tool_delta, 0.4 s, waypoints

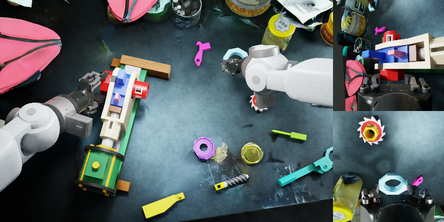R 193 1202 534, -11 86 49, -98 0 -21, 68. L -156 1152 446, 40 69 61, -16 70 -69, 56. Camera 1278, 0 95 31, 100 0 0

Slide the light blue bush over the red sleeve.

R510555482465490532458 L502501501499500500459
